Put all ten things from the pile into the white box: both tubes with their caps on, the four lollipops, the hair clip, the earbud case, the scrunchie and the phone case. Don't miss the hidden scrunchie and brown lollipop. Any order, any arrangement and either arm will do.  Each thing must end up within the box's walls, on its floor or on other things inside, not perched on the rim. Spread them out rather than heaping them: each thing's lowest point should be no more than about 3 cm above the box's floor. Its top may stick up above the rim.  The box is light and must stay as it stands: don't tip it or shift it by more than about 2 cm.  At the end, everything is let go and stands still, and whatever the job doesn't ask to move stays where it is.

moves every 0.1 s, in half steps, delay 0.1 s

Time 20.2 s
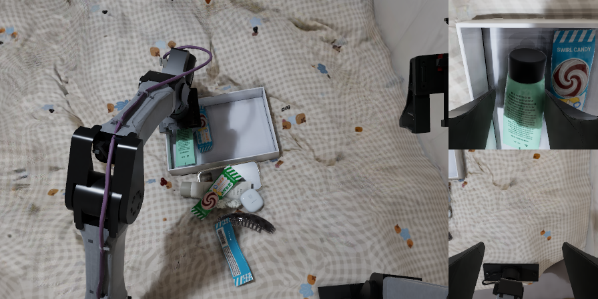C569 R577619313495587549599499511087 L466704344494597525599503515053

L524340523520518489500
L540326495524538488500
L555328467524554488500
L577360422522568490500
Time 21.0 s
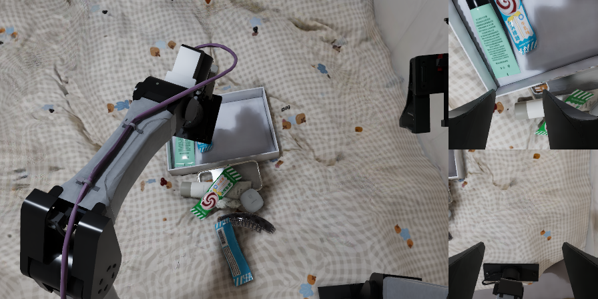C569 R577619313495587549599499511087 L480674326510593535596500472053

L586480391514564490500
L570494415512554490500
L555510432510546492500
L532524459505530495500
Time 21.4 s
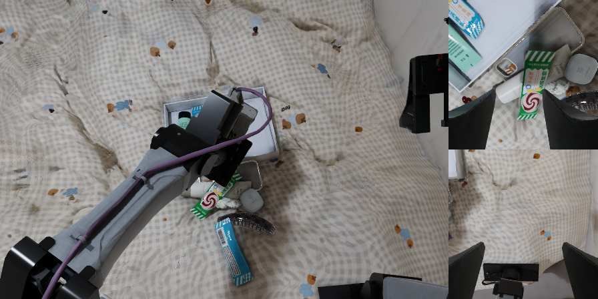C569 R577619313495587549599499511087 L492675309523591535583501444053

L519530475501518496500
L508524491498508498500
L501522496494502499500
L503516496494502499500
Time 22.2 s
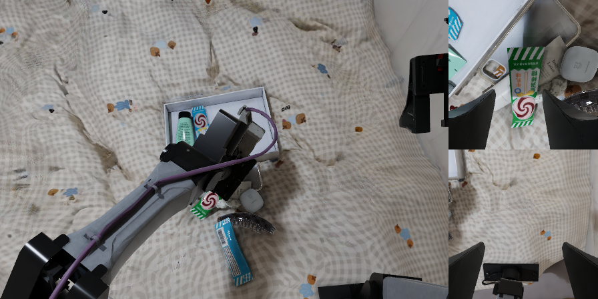C569 R577619313495587549599499511087 L494682305524592532579501438053

L507500497
L507500495
L507500495
L507500497
L507500497
L507500497
L507500497
L507500497
L507500497
L507500497
L505500497
hold
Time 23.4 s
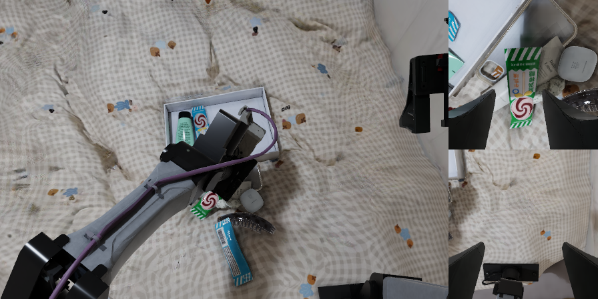C569 R577619313495587549599499511087 L494682305525591532578500437053

hold
hold
L500506498
L501510496
L499514494
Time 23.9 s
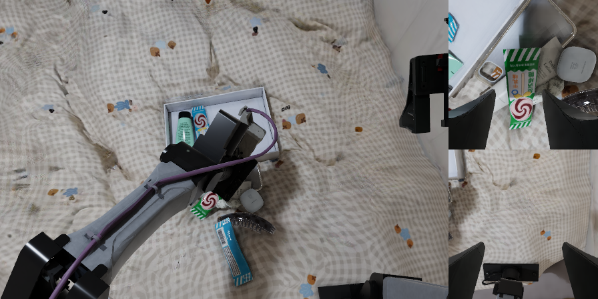C569 R577619313495587549599499511087 L495682305526591532578500437053

L501516494
L499514496500502502500
L499516496
L500518498
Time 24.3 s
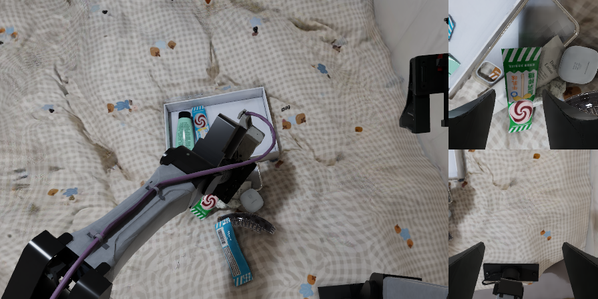C569 R577619313495587549599499511087 L494685304526591532578500437053

L500520498
L500520498
L500518498
L500514498
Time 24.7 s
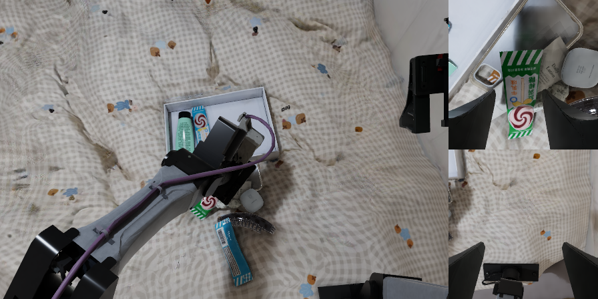C569 R577619313495587549599499511087 L494688304526591532578500437053

L500516498
L500516498
L500520498
L501520496
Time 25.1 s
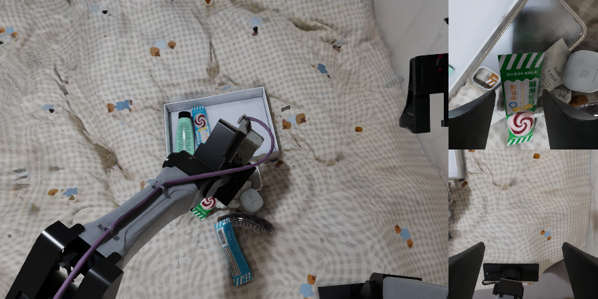C569 R577619313495587549599499511087 L494690304526591532578500437053

L500520498
L498516498
L500500500500500500500
L500500500
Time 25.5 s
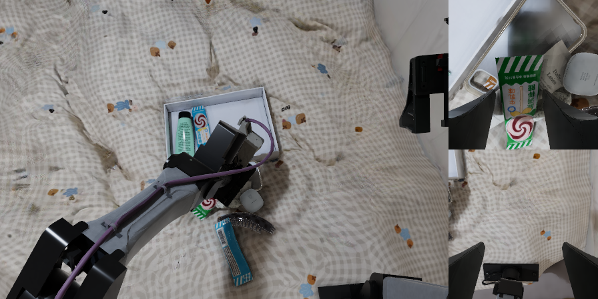C569 R577619313495587549599499511087 L495691304527591532577499437053

L500498500
hold
L500498500500500500460
L500498500500500500460
L494502501500498502464
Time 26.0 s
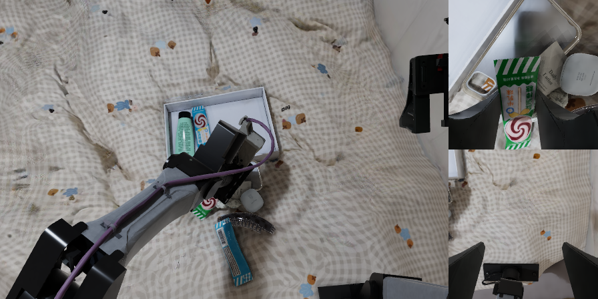C569 R577619313495587549599499511087 L496691304529590531577498436037

L492502501499498504465
L492502501501498504465
L494502499
L494502499
L498462512506498499490
L502420525513498496490
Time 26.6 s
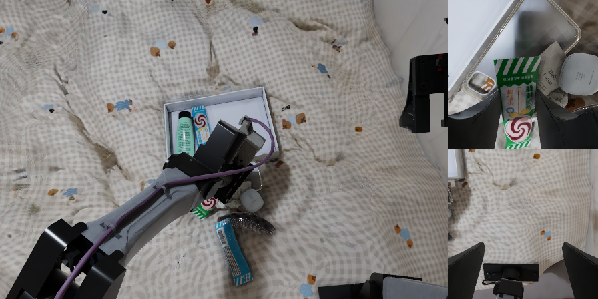C569 R577619313495587549599499511087 L496691304529590531576498436037

L495416552506480499490
L493418584504464501490
L486432625502442502490
L475460642495426505490
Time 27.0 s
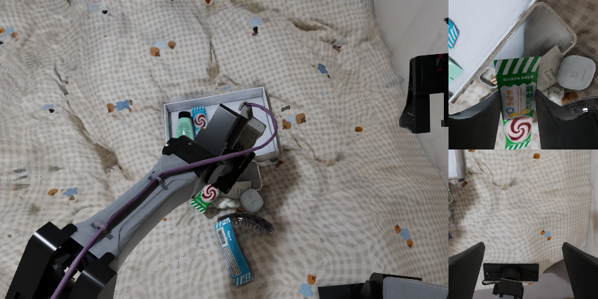C569 R577619313495587549599499511087 L496682310526592531581497441037

L469480651493418505490
L471482655495414505490
L471498653497412504490
L471514651499410504490
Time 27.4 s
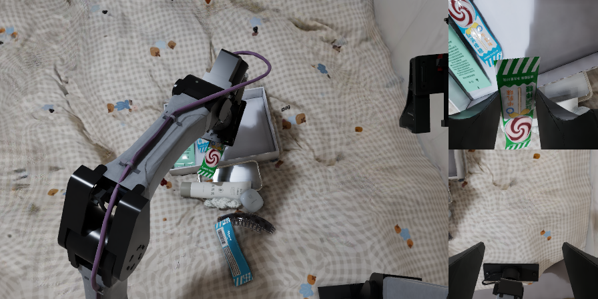C569 R577619313495587549599499511087 L492681332510595528597497475037

L474550623499424504490
L476576603503438505490
L478588557501460506490
L479588527499474506490
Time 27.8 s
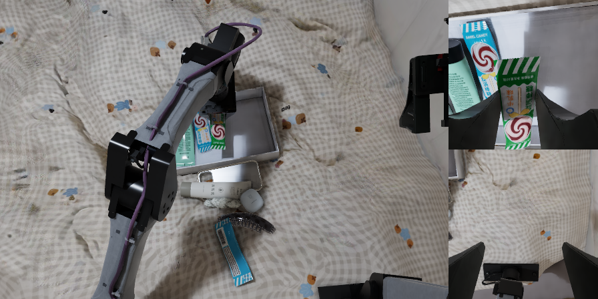C569 R577619313495587549599499511087 L490693349498597525600499508037

L483562515503484505490
L481548505501488506490
L480540500499490508490
L481536503499492506490
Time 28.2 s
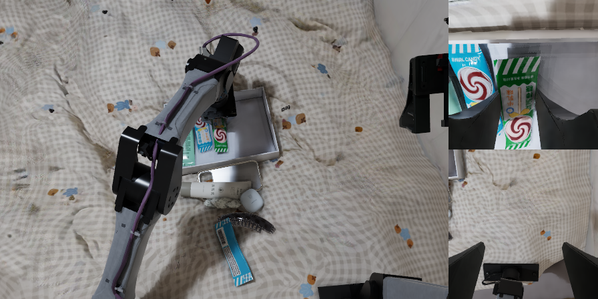C569 R577619313495587549599499511087 L490703351498597525599499513037

L486534500499494506490
L492532497499496506490
L490530496497496506490
L490530496497496506490
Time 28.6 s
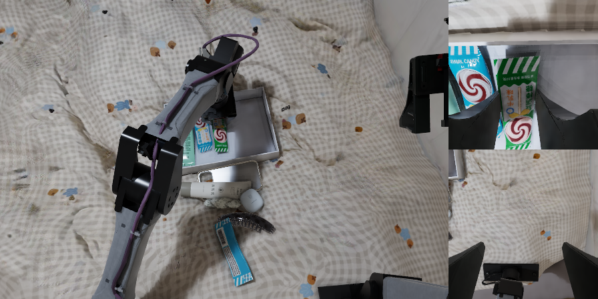C569 R577619313495587549599499511087 L490703352498597526599499513037

L490530496497496506490
L490530496497496506490
L490530496497496506490
L490530496497496506490
L490530496497496506490
L490530496497496506490
R500500500500500500471 L490518496497496506514
R500500500500500500471 L490506496497496506511
R500500500500500500485 L495470505501496504509
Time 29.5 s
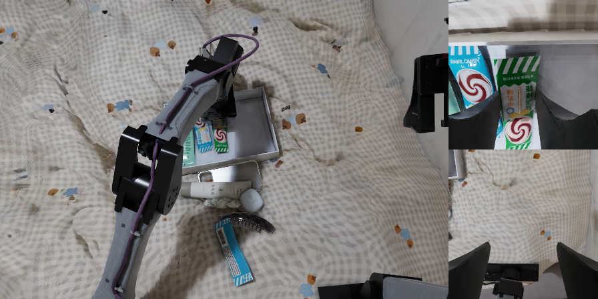C569 R577619313495587549599499511067 L489703352497597525599499514042

L505436517508496499500
R485496483504500499500 L506386523514496498500
R469492466509500495500 L503348527521496498500
R447508456509500495500 L482328511522496500500
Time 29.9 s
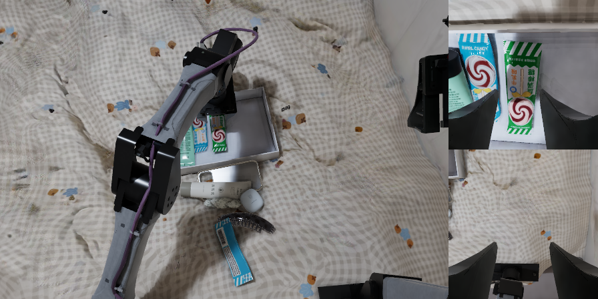C569 R575619312495587549599499512059 L489696351496597523599501514047

R437524454505502497500 L462316499526496501500
R423548452498506498500 L439314475526498503500
R413564452494508497500 L422316458526498504500
R403572449493510495500 L400344436521498506500
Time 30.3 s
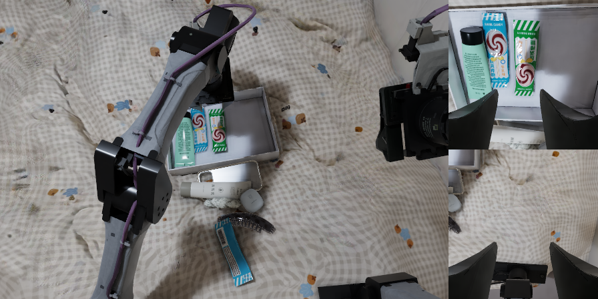C569 R562624304492586551598497520059 L486674347498596529599498513047

R402570446495512495500 L390372424519498507500
R395580451494516491500 L389390417517500507500
R392590457490518486500 L393394416517504505500
R390590458492518486500 L395394417518504503500
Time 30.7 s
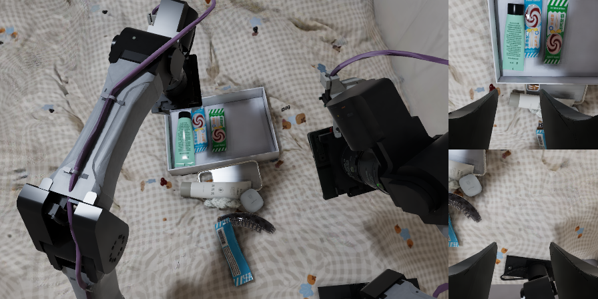C569 R541636293493589544596494528059 L470656334497594535599499514047

R390586456496518489500 L397394417518506503500
R386570454503516494500 L398396413517506505500
R380560455504514499500 L398402409515506505500
R382570455504512499500 L402396410517506505500
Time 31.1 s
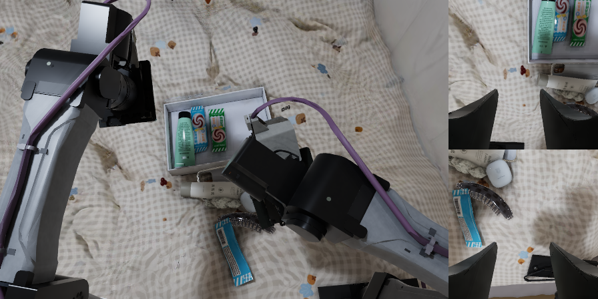C569 R521650284499592539595488530059 L452640321495590543599499513047

R382576457502512498500 L403390414519508505500
R407588461503510496500 L413398420519508507500
R429600467501508494500 L419400427521510508500
R461596479501506494500 L436410438519510507500
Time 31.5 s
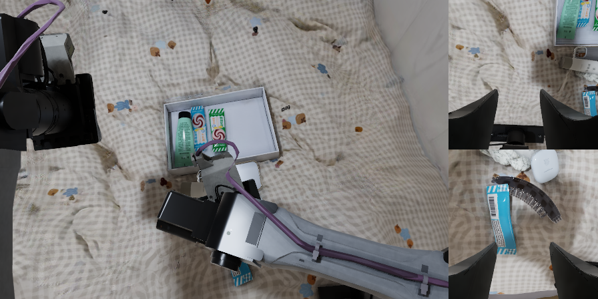C569 R502665275502593537594486531059 L436627307494588547599500514047

R488596486497504491500 L447418446519510507500
R503574494499504492500 L464434461517510505500
R507556497499502494500 L473446467513510504500
R508534499 L486480485504508503500
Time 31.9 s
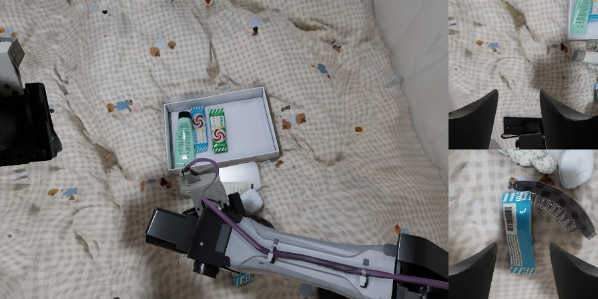C569 R498678273503593536594485531059 L426618299493586551599501512047

R510522502501504496500 L492508501494504501500
R508516501 L497510504494502499500
R508514501 L498508502
R506514501
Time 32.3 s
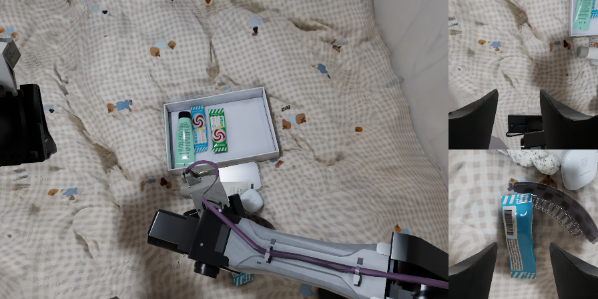C569 R498680273504593536594484531059 L425619299495587549600501510047

R508514501 L501496494
R506512501 L501496494
R506512501 L501496494
R506512501 L501496494
R506512501 L501496494
R506512501 L501496494
R506512501 L501496494
R506508501 L499496496
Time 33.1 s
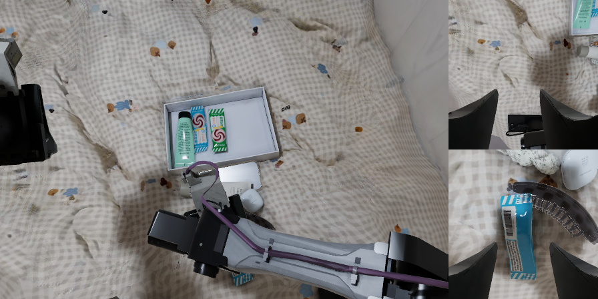C569 R499681273505593536594484530059 L425619299495587548600501509047

R504504503 L499494496
L498494498
L498494498
L498494498
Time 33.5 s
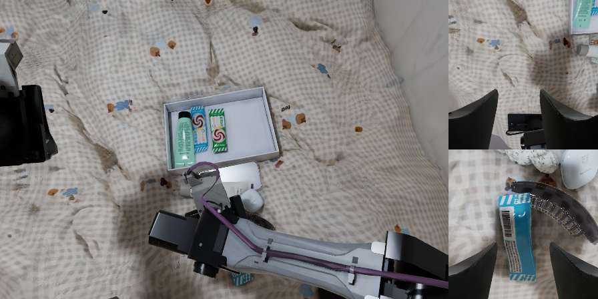C569 R499682273505593536594483530059 L425619299495588548600500509047

L498494498
L498494498
L498494498
L498494498
L498494498
L498494498
L498494498
L500494500
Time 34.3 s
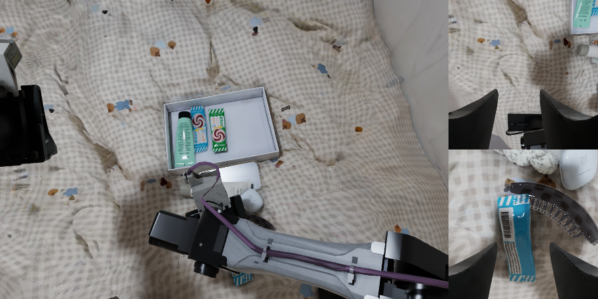C569 R499682273506593536594483529059 L425619299495587548600501510047

L500496500
L500496500
R503504496 L500496500
R505508495 L500496500
R507512493 L500496500
R507510495 L500496500
R505510495 L500496500
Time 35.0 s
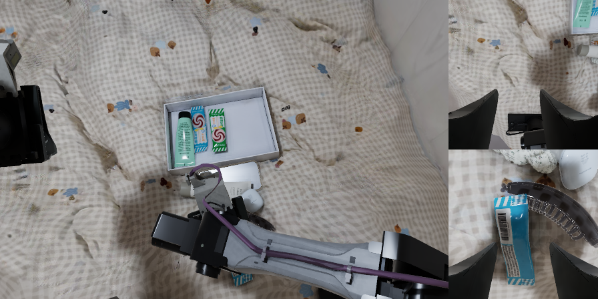C569 R500684273506593536594482529059 L425619299495587548600501510047

R501510496
R498510498
R498510498
R499514496
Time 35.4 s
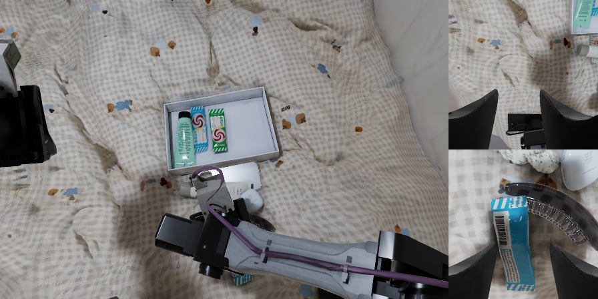C569 R501686273506593537594483529059 L425619299495587548600501510047

R501512496
R503516494
R500500500500500500500
R500500500
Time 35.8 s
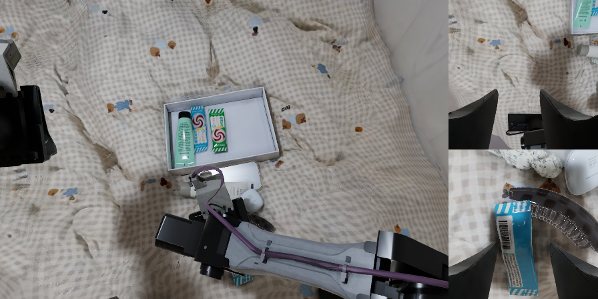C569 R500687273504592538595484528059 L425619299495587548600501510047

hold
hold
R494502501500500500489
R489504502500500500489
R485506505500500500493
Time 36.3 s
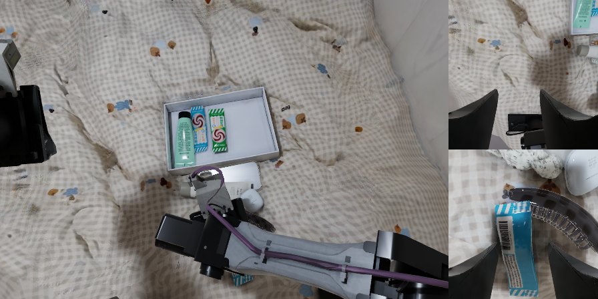C569 R500687274504592538595484528052 L425619299495587549600501510047

R485510505
R485514503
R490516500
R496520497
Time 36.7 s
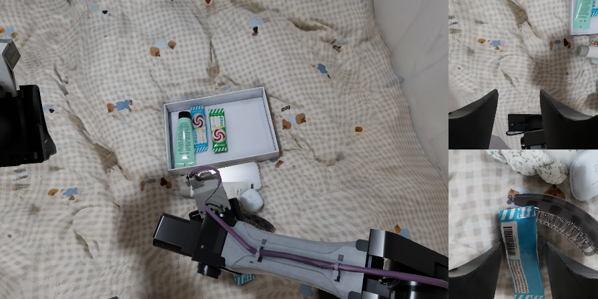C569 R498688274504592539595484528048 L425619299495587549600501510047

R500500500500500500500
R500500500
hold
hold
R500500500500500500460
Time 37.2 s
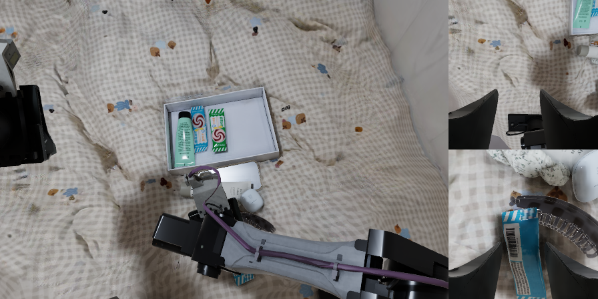C569 R498689275503592539595485528048 L425619299495587549600501510047

R500500500500500500460
R500500500500500500466
R500500500500500500466
R500500500500500500466
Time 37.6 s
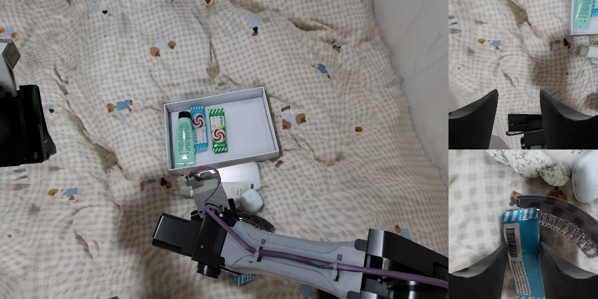C569 R498689275503592539595485528036 L425619299495587549600501510047

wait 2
R491464506501500506490
R481428513504500513490
R479410539502500514490
R472398568500502520490
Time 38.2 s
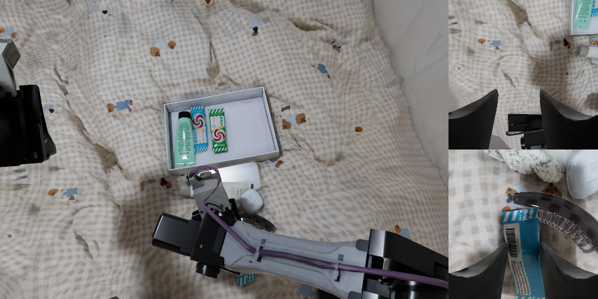C569 R499686275505592539595483528036 L425619299495587549600501510047

R481424608497502518490
R490456628492498511490
R495476641488496508490
R495490645487492506490
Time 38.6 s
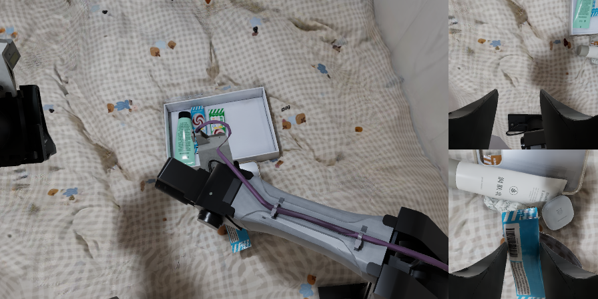C569 R498677294502592539598489519036 L425619299495587549600501510047

R492492647486490508490
R490486649488490510490
R490484649490490512490
R490486649491490515490
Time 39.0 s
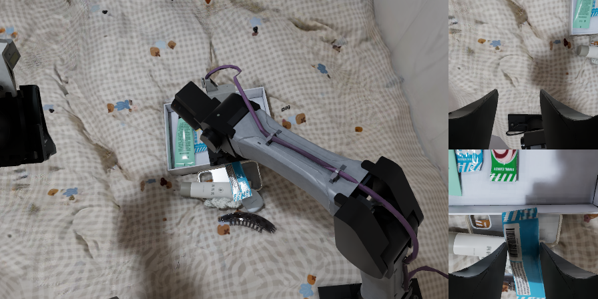C569 R500678320503594533598491516036 L425619299495587549600501510047

R489502646491492515490
R489516646491492515490
R487552620495492515490
R485578595499492516490
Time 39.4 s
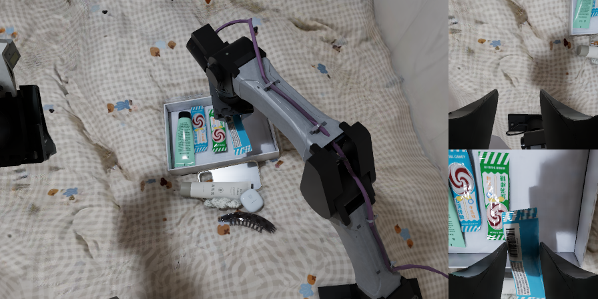C569 R501682346501596528599495513036 L425619299495587549600501510047

R488588545494490511490
R487588518491490506490
R487566502493490505490
R490554496493492505490
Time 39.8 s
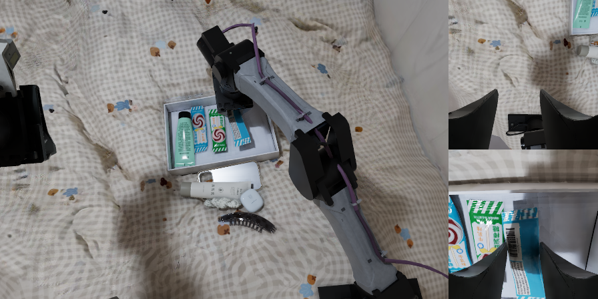C569 R501698355499596527599498513036 L425619299495587549600501510047

R495542493493492503490
R495534493495492503490
R493526493495494503490
R494526491496496501490
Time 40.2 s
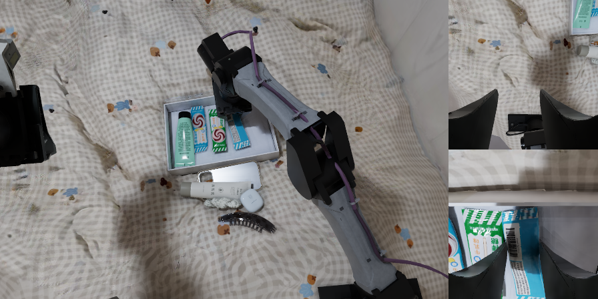C569 R500702355498596526599498514036 L425619299495587549600501510047

R494526491496496501490
R495526491496496501490
R497526491496496501490
R497526491496496501490
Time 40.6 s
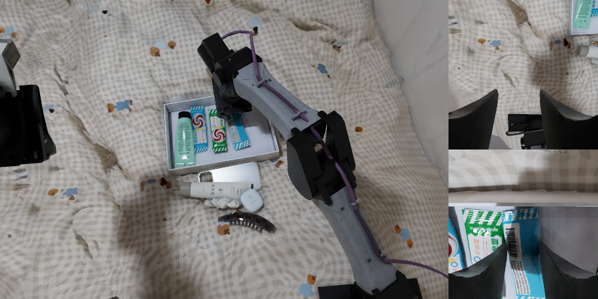C569 R500702355498596527599498514036 L425619299495587549600501510047

R497526491494496501490
R497526491494496501490
R495526493494496501490
R495526491494496501490
R495516493494496501514
R497508493494496501514
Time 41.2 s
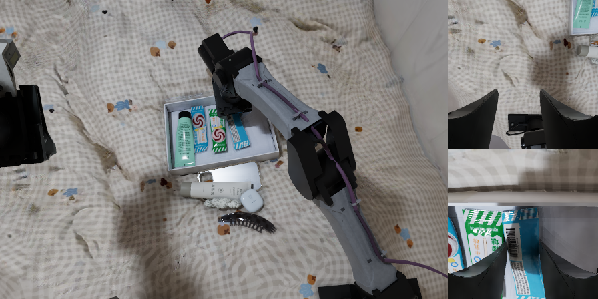C569 R500702355498596527599499514036 L425619299495587549600501510047

R493468503499496504512
R487426514507496507500
R483372513514484515500
R482332511519472520500
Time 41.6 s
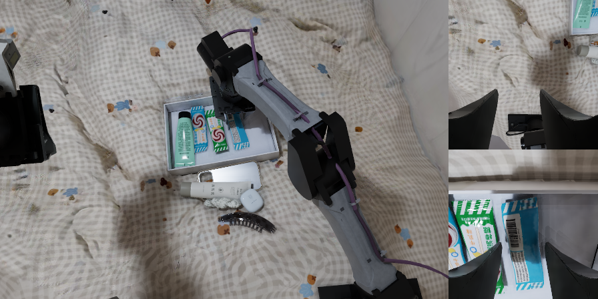C569 R500698354498597525599498515048 L425619299495587549600501510047

R490326456505448515500
R486320416498430514500
R491354377498418514500
R492404348496414513500
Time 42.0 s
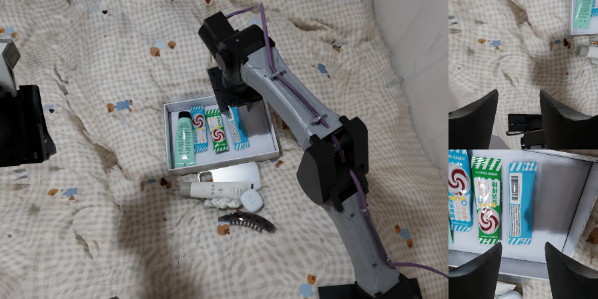C569 R503679346493597522594499534048 L425619299495587549600501510047

R494448326492410511500
R498466325490410512500
R502470328490412512500
R503468332491412515500
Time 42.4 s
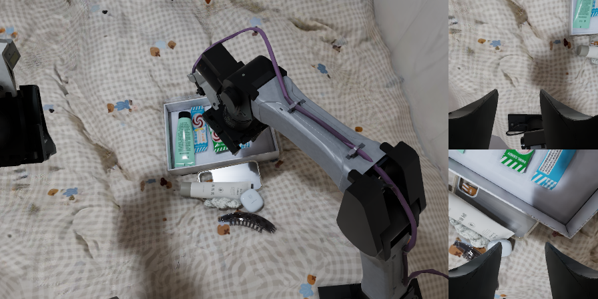C569 R505673318486598510573503568048 L425619299495587549600501510047

R499472342493416517500
R498480347491420519500
R495498375491432517500
R494514397491440515500
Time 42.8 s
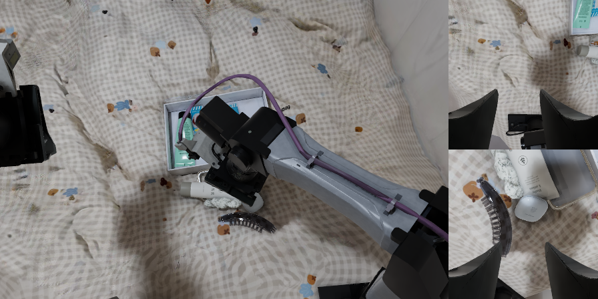C569 R508672293483598498541509591048 L425619299495587549600501510047

R491526437494460513500
R492528462492474511500
R495522485493488507500
R498520489491494503500
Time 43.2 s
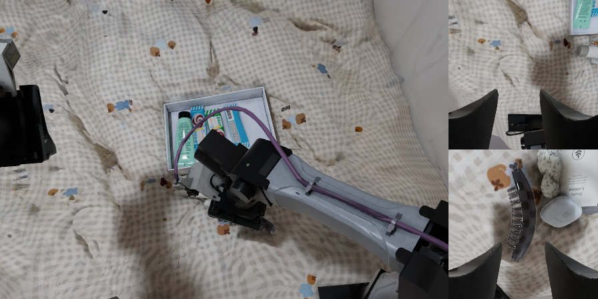C569 R509678284482598493524512596048 L425619299495587549600501510047

R495512491493496503500
R495508491493494503500
R494502491493494503500
R491500492495494505500
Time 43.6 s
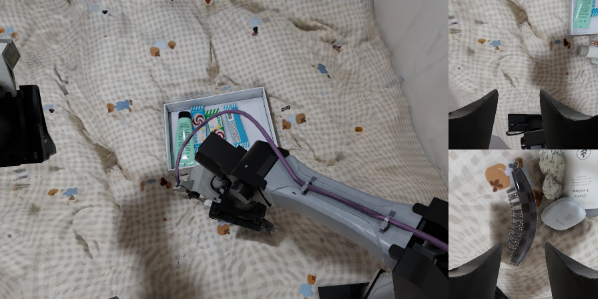C569 R509680284484598492524512596048 L425619299495587549600501510047

R491498492495494505500
R491496492495496505500
R491496492495496505500
R491496494495496505500
R491496494495494505500
R491496494495494505500
R491496492495494505500
R491496492495494507500
R491496494495496507500
R494498489495494507500
R497500483495494507500
R500502480495494507500
